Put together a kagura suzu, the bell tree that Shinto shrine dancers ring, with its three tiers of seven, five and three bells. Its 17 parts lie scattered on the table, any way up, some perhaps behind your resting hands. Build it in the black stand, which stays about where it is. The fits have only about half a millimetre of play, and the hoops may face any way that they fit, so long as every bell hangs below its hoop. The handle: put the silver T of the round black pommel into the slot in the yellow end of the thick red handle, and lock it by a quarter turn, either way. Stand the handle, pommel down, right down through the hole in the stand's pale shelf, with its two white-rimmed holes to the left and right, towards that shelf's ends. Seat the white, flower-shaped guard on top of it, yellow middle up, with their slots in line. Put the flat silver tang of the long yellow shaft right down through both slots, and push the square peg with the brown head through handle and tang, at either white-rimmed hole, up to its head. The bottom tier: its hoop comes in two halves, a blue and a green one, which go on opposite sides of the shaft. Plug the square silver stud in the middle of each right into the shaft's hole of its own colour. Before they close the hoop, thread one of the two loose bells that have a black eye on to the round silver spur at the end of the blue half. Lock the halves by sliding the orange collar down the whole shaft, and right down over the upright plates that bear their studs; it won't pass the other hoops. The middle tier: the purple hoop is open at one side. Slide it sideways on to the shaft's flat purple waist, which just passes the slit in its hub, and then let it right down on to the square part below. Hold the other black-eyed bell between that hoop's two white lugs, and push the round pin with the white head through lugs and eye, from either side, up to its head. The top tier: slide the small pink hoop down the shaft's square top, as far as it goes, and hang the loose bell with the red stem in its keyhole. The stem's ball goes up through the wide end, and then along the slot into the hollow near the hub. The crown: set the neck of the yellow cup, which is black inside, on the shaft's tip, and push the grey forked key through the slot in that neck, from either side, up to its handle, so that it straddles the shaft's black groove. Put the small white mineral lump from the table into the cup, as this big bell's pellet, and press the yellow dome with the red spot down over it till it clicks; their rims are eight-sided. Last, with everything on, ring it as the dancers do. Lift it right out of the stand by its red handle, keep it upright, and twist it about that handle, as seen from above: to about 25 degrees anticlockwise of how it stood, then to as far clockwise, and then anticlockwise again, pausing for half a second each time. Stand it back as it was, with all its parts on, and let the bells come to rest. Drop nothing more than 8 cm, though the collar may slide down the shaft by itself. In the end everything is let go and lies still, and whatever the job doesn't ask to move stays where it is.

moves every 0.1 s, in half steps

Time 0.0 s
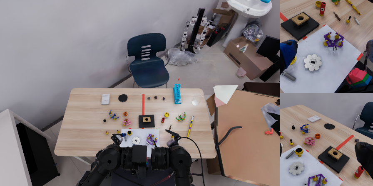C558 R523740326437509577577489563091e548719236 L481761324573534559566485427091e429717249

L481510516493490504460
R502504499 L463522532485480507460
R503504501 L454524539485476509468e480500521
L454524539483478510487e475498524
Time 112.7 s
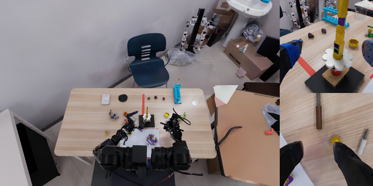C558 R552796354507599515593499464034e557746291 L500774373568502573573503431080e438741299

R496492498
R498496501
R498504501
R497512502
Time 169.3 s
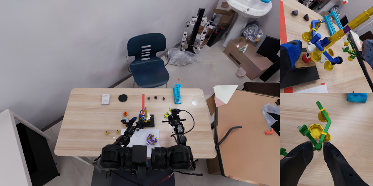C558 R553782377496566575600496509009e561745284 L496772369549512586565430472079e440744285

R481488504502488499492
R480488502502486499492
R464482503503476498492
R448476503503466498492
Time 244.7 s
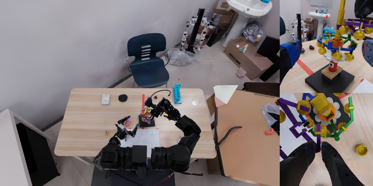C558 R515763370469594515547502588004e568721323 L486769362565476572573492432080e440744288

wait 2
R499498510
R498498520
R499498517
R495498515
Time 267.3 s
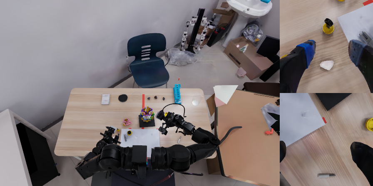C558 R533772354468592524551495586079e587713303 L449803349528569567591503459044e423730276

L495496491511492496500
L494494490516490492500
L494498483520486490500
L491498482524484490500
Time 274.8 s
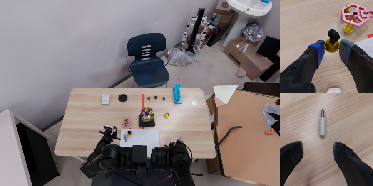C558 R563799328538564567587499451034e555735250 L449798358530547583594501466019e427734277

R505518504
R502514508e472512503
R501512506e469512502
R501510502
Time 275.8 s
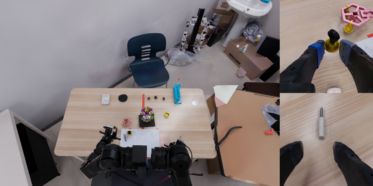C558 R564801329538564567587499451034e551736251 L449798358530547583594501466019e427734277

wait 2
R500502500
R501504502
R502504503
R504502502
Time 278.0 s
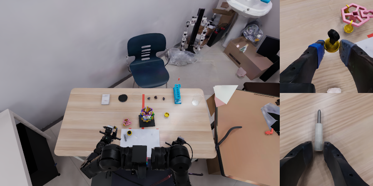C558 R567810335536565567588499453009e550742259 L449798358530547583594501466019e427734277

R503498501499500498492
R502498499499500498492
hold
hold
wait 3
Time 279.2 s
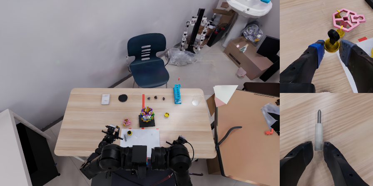C558 R568804335537565567588499453009e552740256 L454795358531547582593501464019e427734277

R494462506502490496492 L558478500500512500490
R488470512505482492492 L568474501500512500490
R485482509503482493492e499494491 L564474501500510500490
R478484511504480495492e498494492 L564472501500512500490
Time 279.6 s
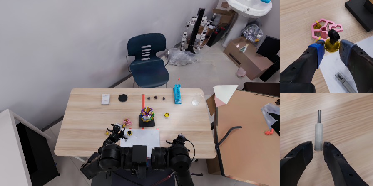C558 R566798337533561572592495462009e555738254 L465791357537549579590501457019e427734277

R478484511504478495492 L570472500500512500490
R481484511506476494492 L577470500502514499490
R482482513507476491492 L576468503502514499490
R478484513507474491492 L575468504501512502490
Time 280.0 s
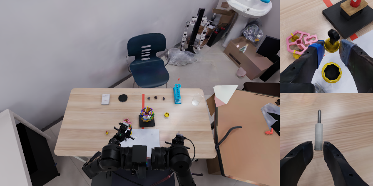C558 R564795339526558577596491474009e557737253 L477788356543550575587500450019e429736277

R476484514507474491492 L575466504501512502490
R479484515507474491492 L576464503502512499490
R478482518507474491492 L572466503502512499490
R481482519507476491492 L572468503500512500490
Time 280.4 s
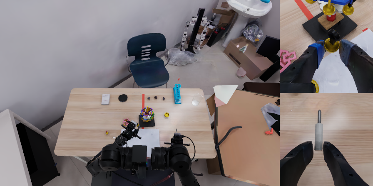C558 R560792342515553583598485492009e561735254 L493782356550551570582501442019e433740281

R476480519509472492492 L572468503500512500490
R473478521508468490492 L575464504502512499490e537522520
R480484514505476492492 L553474503502510499490e529518513
R478482518507474491492 L547476504502508499490
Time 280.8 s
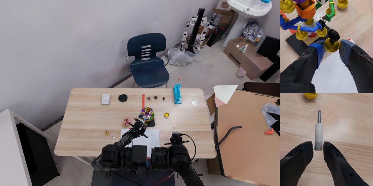C558 R557789345503549587597478509009e566734256 L505777356555551566577500437019e439743284

R473480521510468489492 L545480505501508502490
R470476525512464488492 L536482506500506500490
R472476524509464488492 L516492507
R474478523508462486492 L505498504
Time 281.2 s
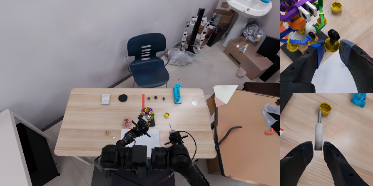C558 R551785349486544589590469530009e571732259 L510775357557551565575500434019e441744287

R474478523510462485492 L502498503
R477482521509468488492 L500498519
R481486516507474491492 L500498535
R485488514505478492492 L499498526
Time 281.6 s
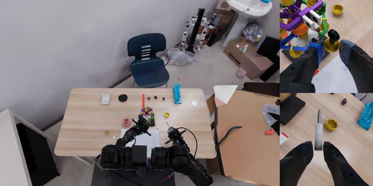C558 R547781352471541587580460545009e575731264 L511774360557551565575501434019e442745289

R485488514505478492492 L497500511
R482488513507476491492
R480486517505472490492e508500521
R476484519506468487492
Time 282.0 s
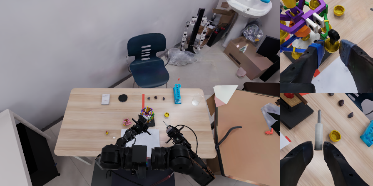C558 R543779354458540582567453557009e578730268 L511774360557551565575501434019e442745290

R478478522509466488492
R479476524511464487492
R477480523508464486492
R477480523508466486492
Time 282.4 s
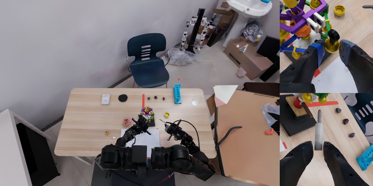C558 R538774358443540572546443568009e581729275 L510775361557551565575501434019e442745290

R477478523509466488492
R477478523509464488492
R475478524509464488492
R476478526509466488492
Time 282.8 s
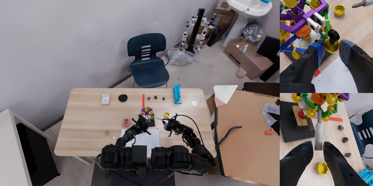C558 R533771362431542559523436573009e582729284 L510775361557551565575501434019e442745290

R475476524509466488492
R475478524508466486492
R477480523507470489492
R481484519505480492492
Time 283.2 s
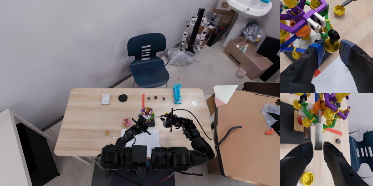C558 R529767366424546545501430572009e582728292 L510775361557551565575501434019e442745290

R485490509503488498492
R486496504502492499492
R484500500
R480500498e502496508
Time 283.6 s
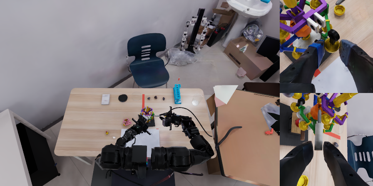C558 R527767366423547543497430571009e582728295 L510775361557551565575501434019e442745290

R479502496e502494508
R478500495498498501492
R483498499
R485498498
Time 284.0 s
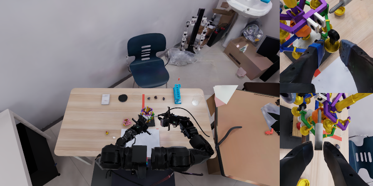C558 R525767366423548543496430571009e582728296 L510775361557551565575501434019e442745290

R488498496
R491500496
R492500495
R493500497
R493500497
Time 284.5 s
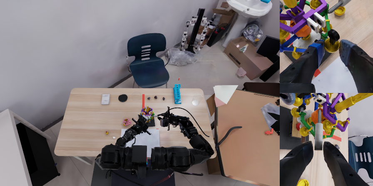C558 R525767366423548543496430571009e582728296 L510775361557551565575501434019e442745290

R493500497
R496500498
hold
hold
L499500505
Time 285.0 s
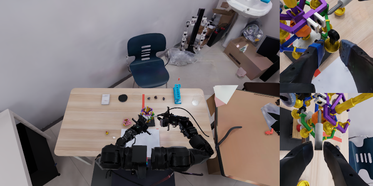C558 R524767366423547542496430571009e581728296 L510775361557551565575501434019e442745290

L497498511498500501490
L498498508
L500498504
hold
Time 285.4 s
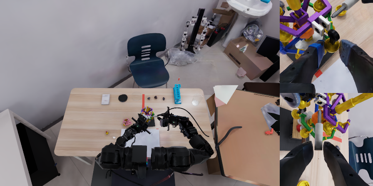C558 R524767366423547542496430571009e581728296 L510774362556552564575501434019e443745291

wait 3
L501498502
L501496502
L500498504
L500498507
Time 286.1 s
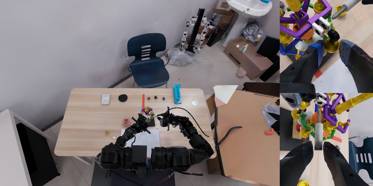C558 R524767366423547542496430571009e581728296 L510774363556552564575501434019e443745291

L498500508
L498500508
L500500507
L500500507
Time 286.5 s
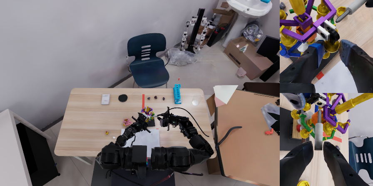C558 R524767366423547542496430571009e581728296 L510774364556552564575501434019e443745292

L500500504
hold
hold
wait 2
L498500504
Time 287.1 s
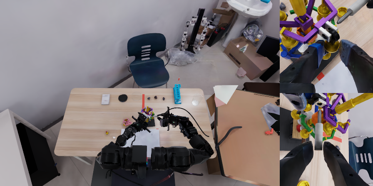C558 R524767366423547542496430571009e581728296 L510774365556552564575501434019e443745293

L500500507503498501490
L499500510
L501500509503496501490
L501500506
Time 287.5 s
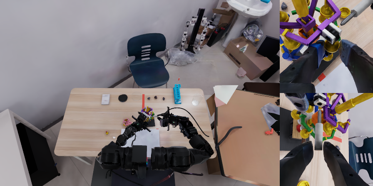C558 R524767366423547542496430571009e581728296 L510775366555552565576501435019e444745293

hold
hold
hold
hold
hold
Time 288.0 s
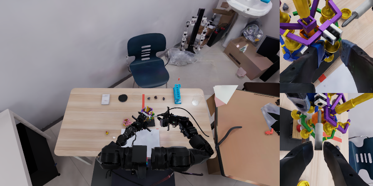C558 R524767366423547542496430571009e581728296 L510774366555552566576502435019e444745293

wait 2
R498500504500494500492
R494498506500490500492
R498498508
R502498508
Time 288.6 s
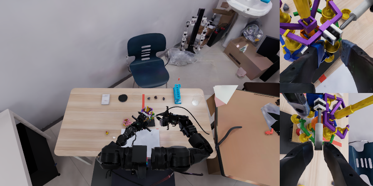C558 R522766366420546539494430571009e581728298 L510774366555551566576502435019e444745293

R504502502
hold
hold
R504502502
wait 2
